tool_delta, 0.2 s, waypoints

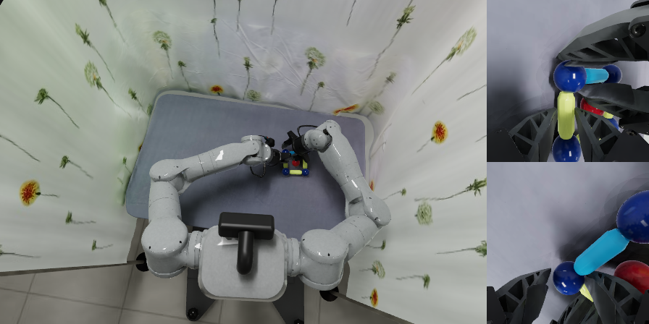R 199 1186 429, -41 91 6, 53 29 -80, 42. L 192 1193 388, 60 79 9, 80 -60 -3, 18. Camera 1216, 1 95 31, 100 -1 0

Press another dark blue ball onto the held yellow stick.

R500501500500500500499 L500500500500500500486
